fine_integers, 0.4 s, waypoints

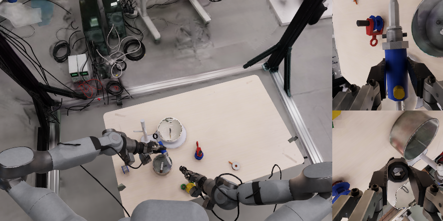R 350 -80 96, 52 52 -67, -3 80 60, 29. L 436 29 129, 22 -71 -67, -29 61 -74, 26. Camera 35 15 1315, 46 1 -89, 6 -100 2
34982,-8006,9625,1933,24659,8310,2858,43595,2942,12935,-5513,27486,-12314,2592

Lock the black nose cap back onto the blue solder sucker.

34063,-6064,13540,1975,22494,9770,0,42462,3662,11410,-8343,28286,-13531,0
